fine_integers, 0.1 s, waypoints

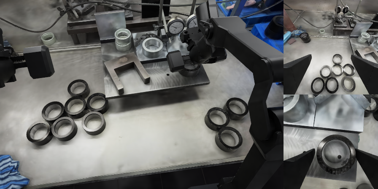R 444 -228 112, 40 6 -91, 16 -99 0, 85. L 351 238 289, 78 3 -62, 4 -100 1, 86. Camera 10 -11 628, 54 -6 -84, -12 -99 -1
44364,-22809,11215,-30317,-2401,-6428,8550,35135,23837,28949,-28200,-654,-13653,8599

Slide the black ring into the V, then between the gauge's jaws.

44269,-22867,10857,-30310,-2464,-6229,8572,35132,23840,28983,-28189,-652,-13669,8600
